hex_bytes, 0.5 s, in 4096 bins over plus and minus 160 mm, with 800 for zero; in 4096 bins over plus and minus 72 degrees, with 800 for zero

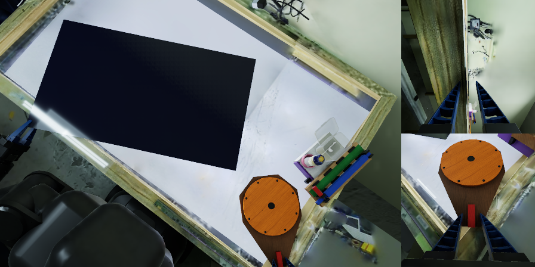R 298 907 -248, -7 78 62, 99 0 11, 39. L -578 925 220, 55 0 83, 0 -100 0, 34. Camera 927, 4 98 20, 100 -4 0

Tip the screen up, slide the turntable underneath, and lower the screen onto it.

7FC80A7FC7FA8017FBA6A8068017F9800806802B38
